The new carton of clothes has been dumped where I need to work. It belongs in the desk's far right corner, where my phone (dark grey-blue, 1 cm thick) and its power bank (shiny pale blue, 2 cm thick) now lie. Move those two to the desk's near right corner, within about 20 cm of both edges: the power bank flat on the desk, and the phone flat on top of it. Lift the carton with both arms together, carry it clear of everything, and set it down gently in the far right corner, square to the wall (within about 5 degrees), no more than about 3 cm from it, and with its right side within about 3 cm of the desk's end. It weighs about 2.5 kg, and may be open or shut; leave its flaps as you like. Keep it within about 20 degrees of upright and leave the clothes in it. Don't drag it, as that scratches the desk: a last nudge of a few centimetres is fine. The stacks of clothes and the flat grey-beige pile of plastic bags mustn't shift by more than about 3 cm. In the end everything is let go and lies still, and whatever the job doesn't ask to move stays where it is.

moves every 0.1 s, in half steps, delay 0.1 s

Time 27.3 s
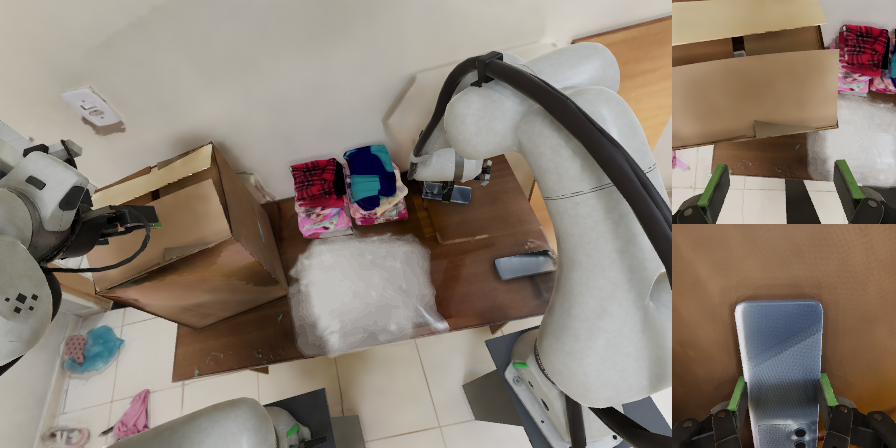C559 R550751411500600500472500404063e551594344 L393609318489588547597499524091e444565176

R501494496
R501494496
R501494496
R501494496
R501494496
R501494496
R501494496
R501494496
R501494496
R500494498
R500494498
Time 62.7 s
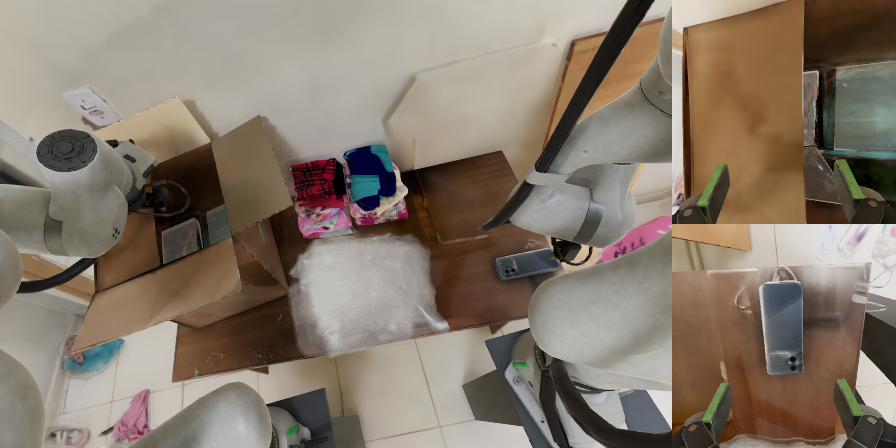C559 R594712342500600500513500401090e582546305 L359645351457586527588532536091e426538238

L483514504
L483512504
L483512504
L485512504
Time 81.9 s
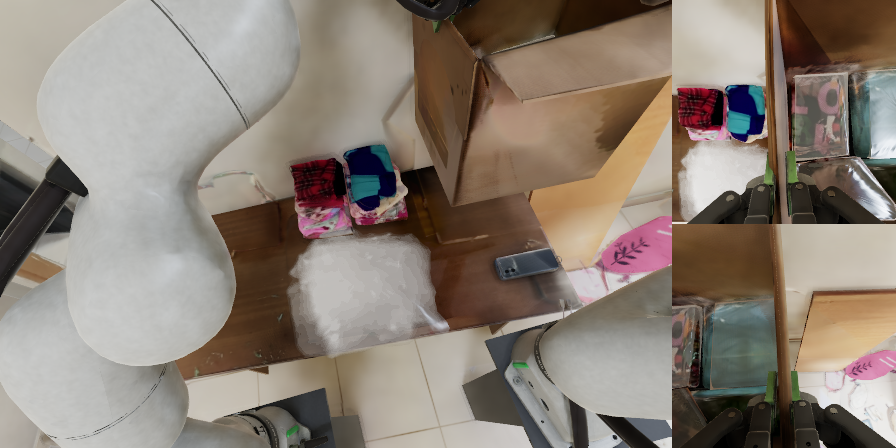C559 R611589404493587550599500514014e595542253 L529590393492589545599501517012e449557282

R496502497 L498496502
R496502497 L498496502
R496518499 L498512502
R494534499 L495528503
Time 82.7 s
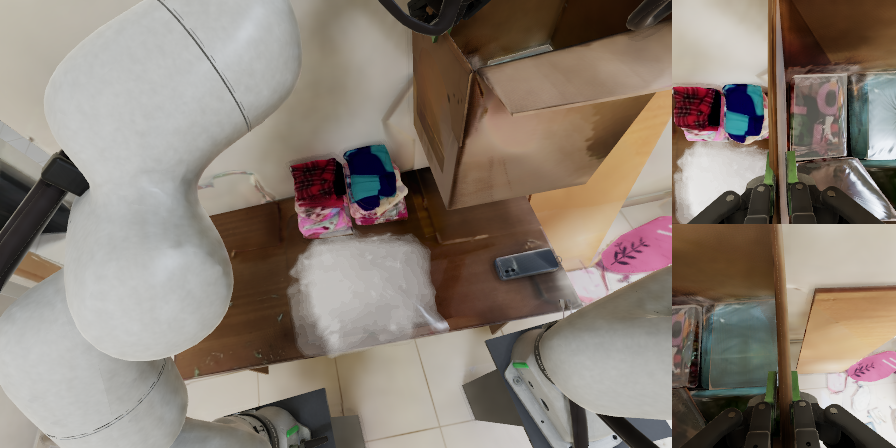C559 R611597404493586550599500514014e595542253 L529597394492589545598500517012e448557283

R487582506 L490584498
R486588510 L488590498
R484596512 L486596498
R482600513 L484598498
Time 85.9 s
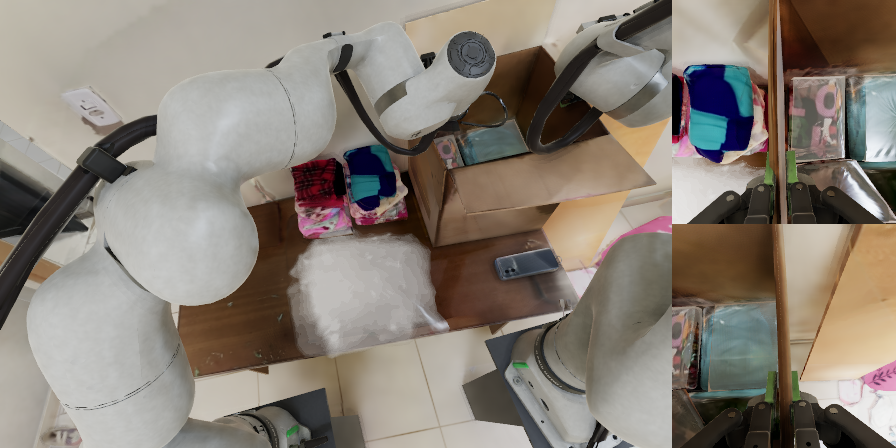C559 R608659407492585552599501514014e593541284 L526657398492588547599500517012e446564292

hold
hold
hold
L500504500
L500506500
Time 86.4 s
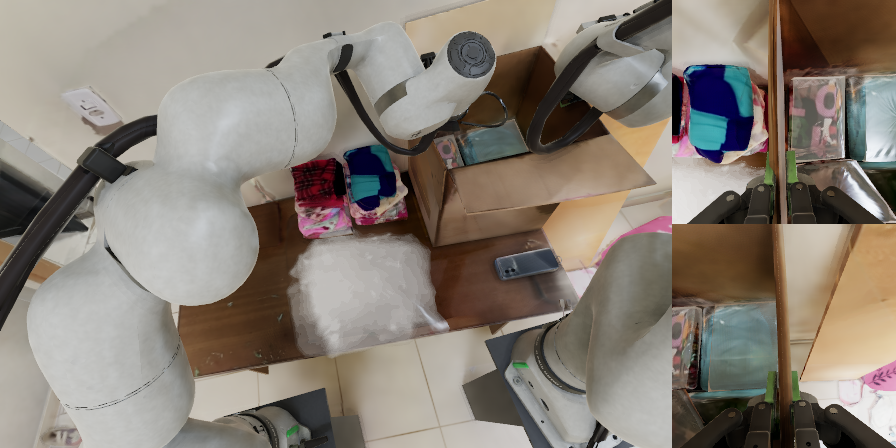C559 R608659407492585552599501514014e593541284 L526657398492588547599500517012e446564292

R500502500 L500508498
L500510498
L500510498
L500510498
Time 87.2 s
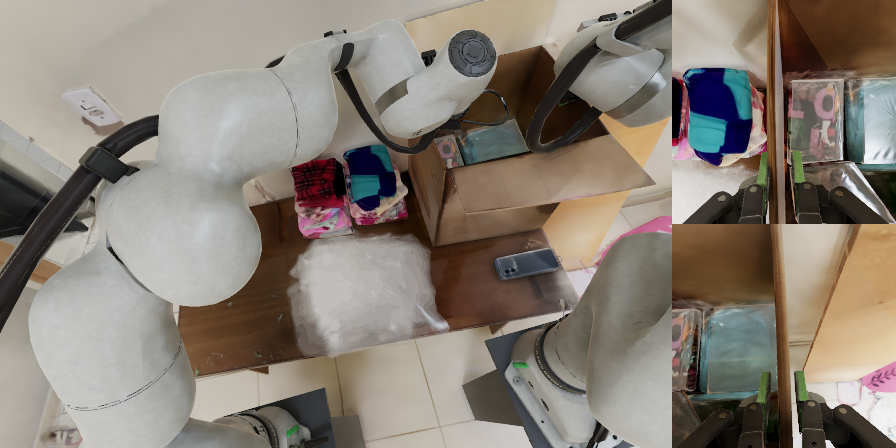C559 R608658408493585553599500513032e593541284 L527655399493587548599499517029e447564291

R500510490496500501507 L488530484495500503510
R500510490 L482536483493500503500
R500510490 L484534483493498503500
R500510490 L488524486
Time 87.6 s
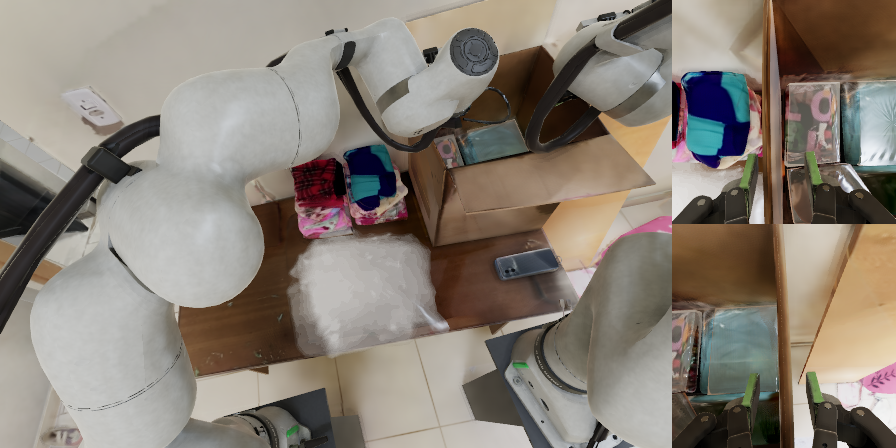C559 R608658408493585553599500514046e593541284 L527656399493587549599499516045e447564291

R501508492 L496514489
R503506494 L499506494
R503504494
R503504496
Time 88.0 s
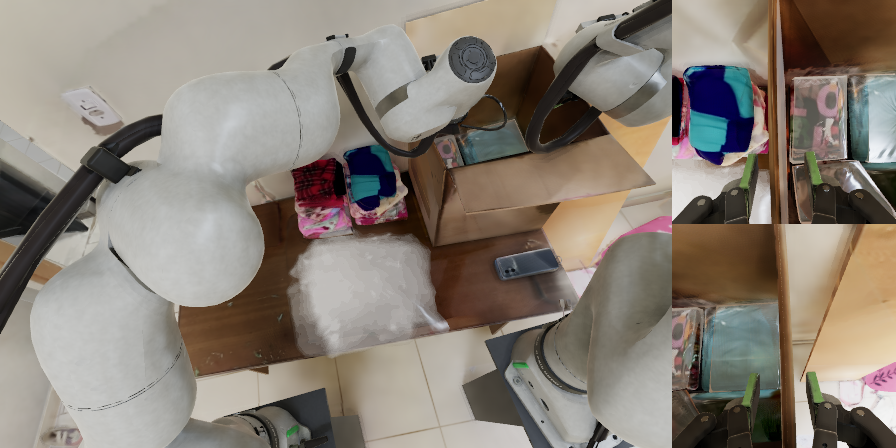C559 R608659408492585552599501514046e593541284 L526658398492588547599501516045e447564291

R503478496500500500507 L500474498498498498507
R502452498500500500507 L500448498498500498507
R502416500500500498517 L500410500500500500516
R504390501500500498510 L498376502500502502510
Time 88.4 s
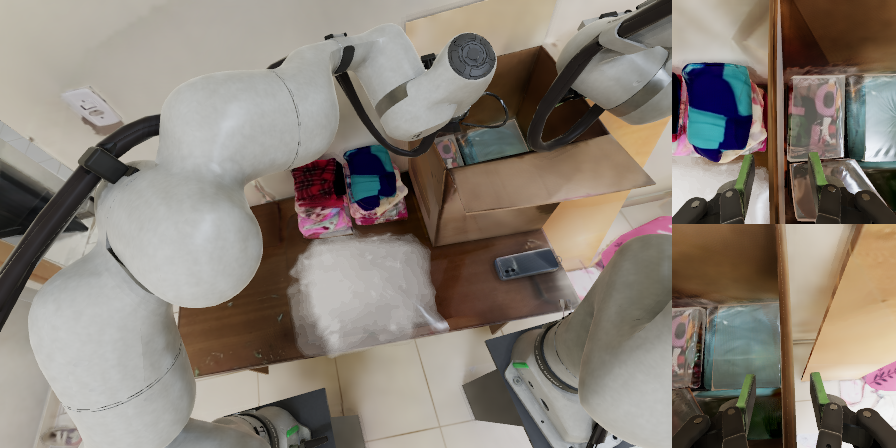C559 R608656407492585552599501514053e593541281 L527656398493588547598499518052e447564291

R504382503500500500517 L494368501499502504517
R502380500502500502507 L494372501499504504509
R499402496502500502510 L494402499499504504511
R497426491 L494430499
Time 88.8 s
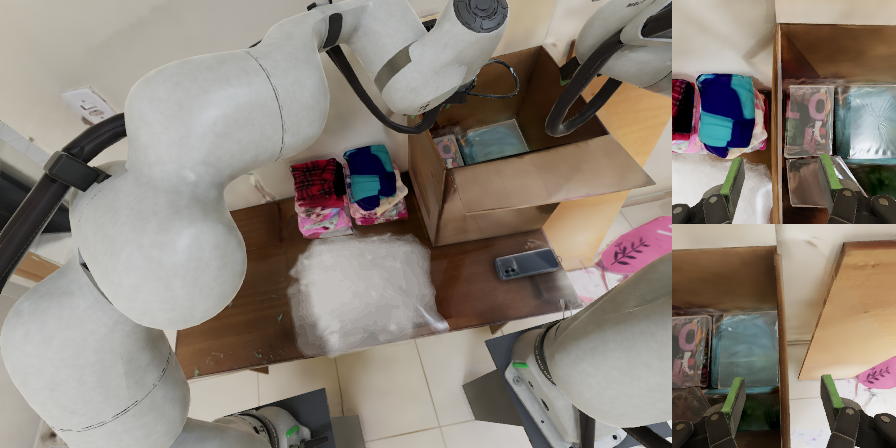C559 R609641409493585552599500513070e591540273 L527639398493588547598498519069e446559286

R496458489 L496462499497504504500
R496482489 L496480501497504504500
R497496491 L496490501495504503500
R497500493 L496492501495504503500
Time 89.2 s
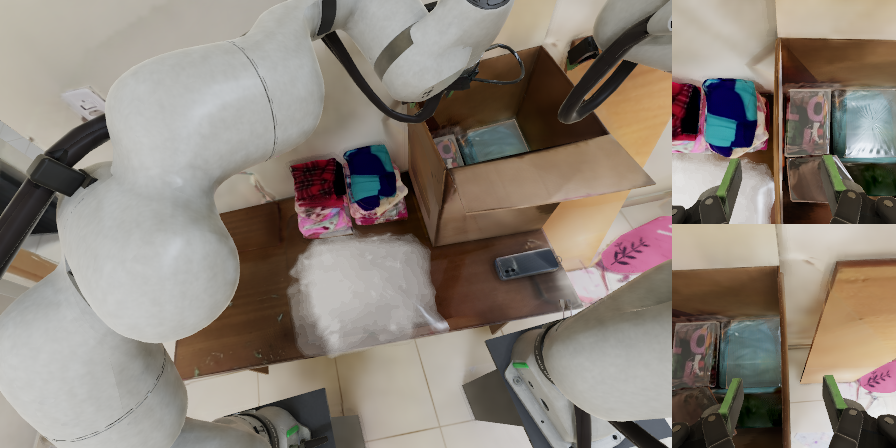C559 R608634408491584553599502514073e593540267 L527633398493587548598498519072e446558284

R497502493 L496490501497504504500
R497502493 L497490504
R499500494 L500490502
R501498496 L500494502
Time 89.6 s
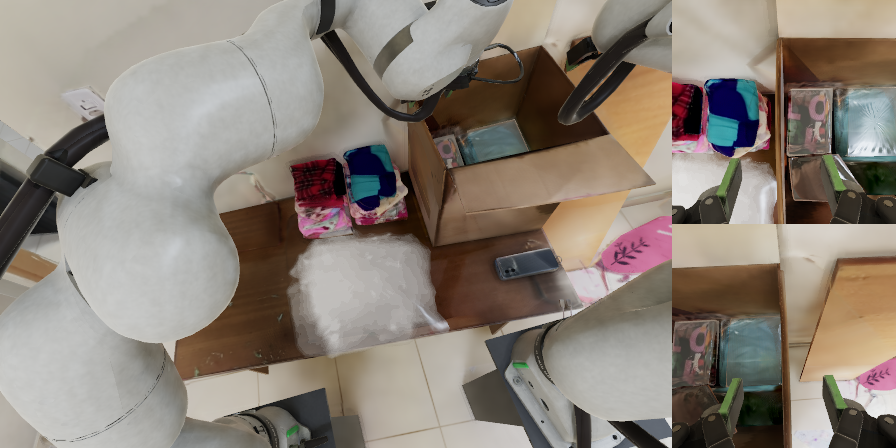C559 R608634408492585552599501513073e593540267 L526632398492588547598499518072e446558284

hold
hold
hold
hold
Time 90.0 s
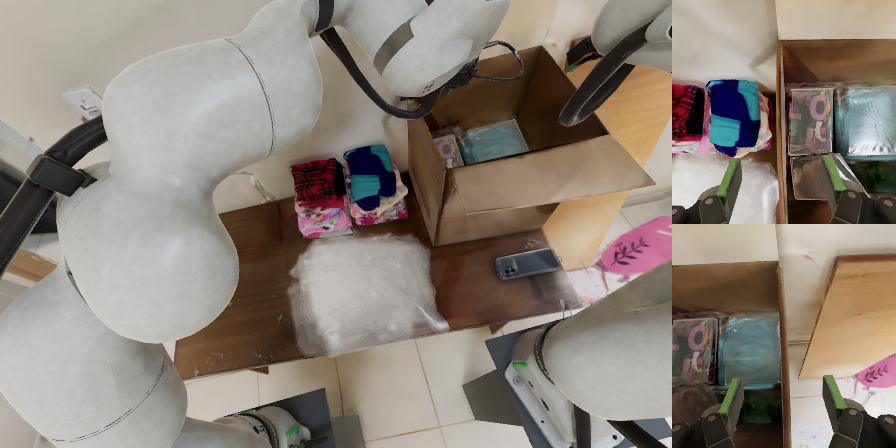C559 R608634407493585552599501513073e593540267 L526631398492588547599500517072e446558284

hold
hold
hold
hold
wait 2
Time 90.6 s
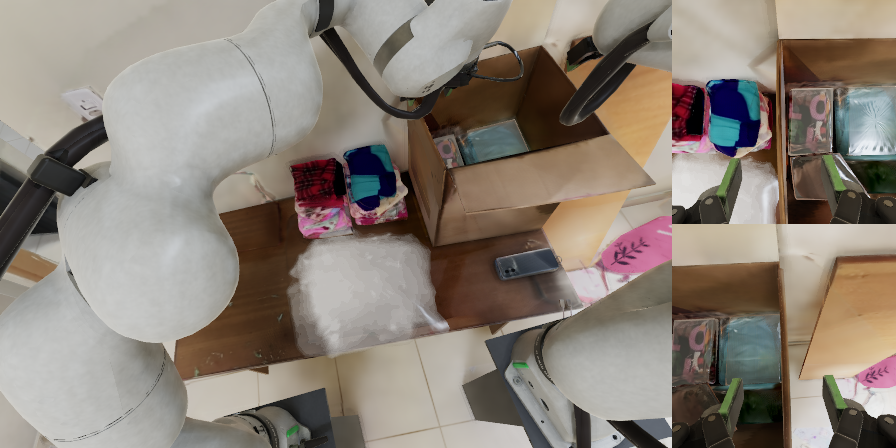C559 R608634407492585552599501513073e593540267 L526632398492588547599500517072e446558284

hold
hold
hold
hold
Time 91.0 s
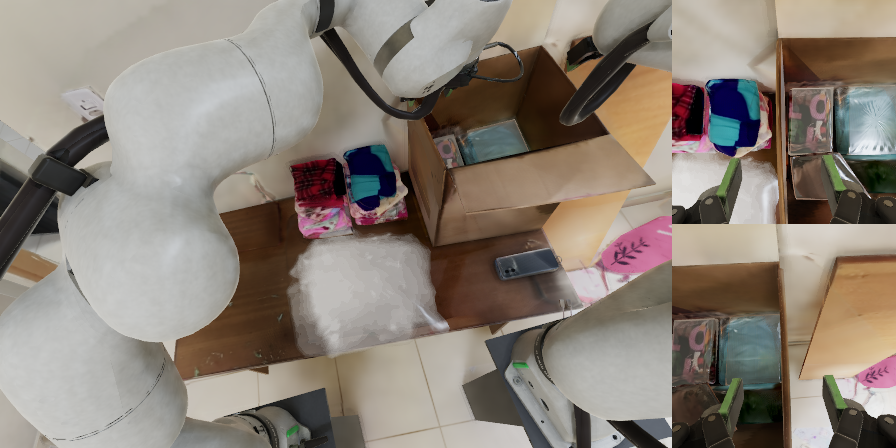C559 R608634407492585552599501513073e593540267 L526632398492588547599500517072e446558284

hold
hold
hold
hold
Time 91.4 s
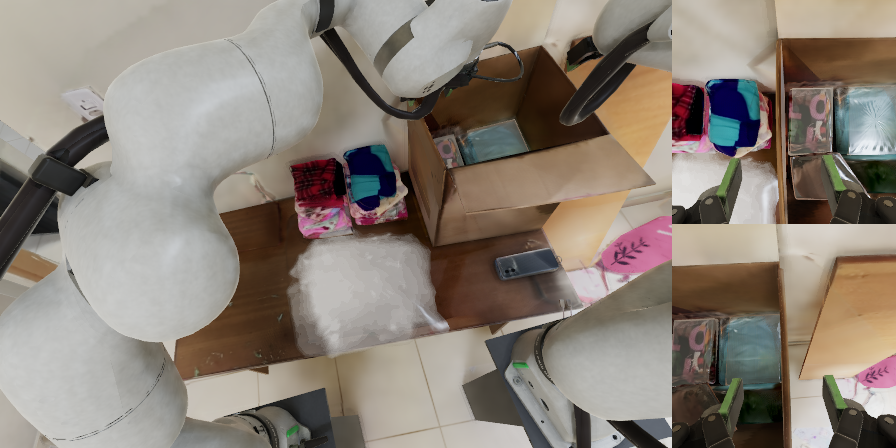C559 R608634407492585552599501513073e593540267 L526632398492588547599500517072e446558284

hold
hold
hold
hold
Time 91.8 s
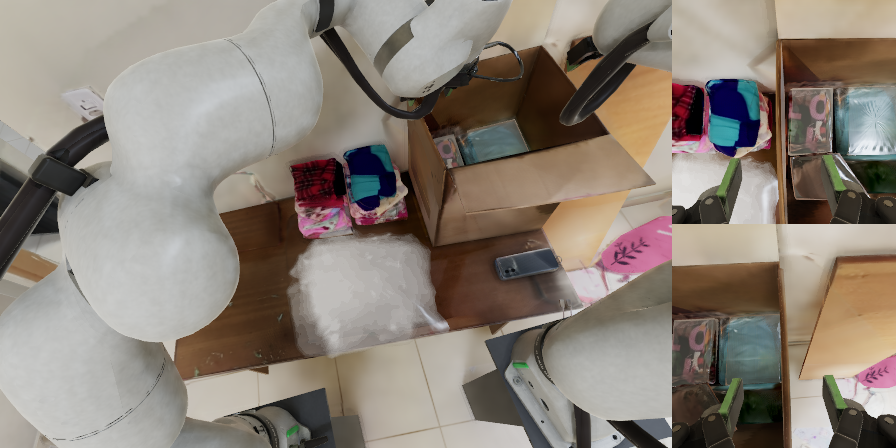C559 R608634407492585552599501513073e593540267 L526632398492588547599500517072e446558284

done
